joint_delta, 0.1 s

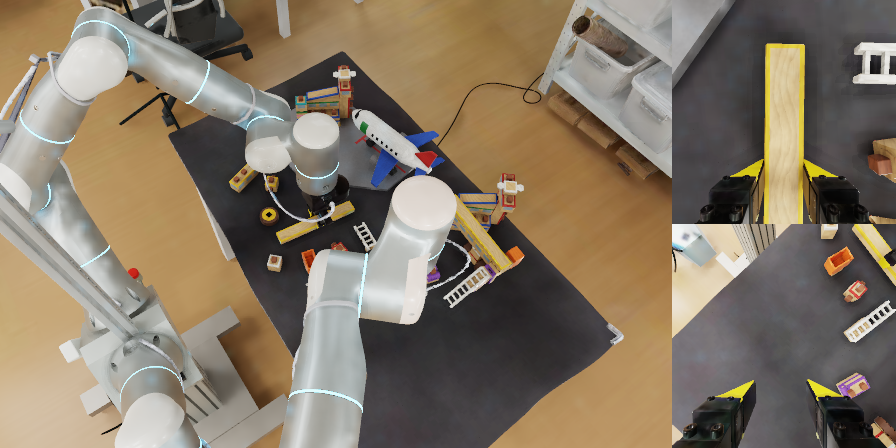R joints -4 -18 30 112 -47 7 -88, 534 -334 217, 0 0 -100, 71 71 0, 46. L joints -37 -64 32 91 18 42 -27, 546 17 28, -2 1 -100, -11 -99 -1, 31. Camera 181 -611 1260, 28 41 -87, 83 -56 0

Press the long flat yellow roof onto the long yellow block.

R500500500500500500500501 L477559516534503491483469
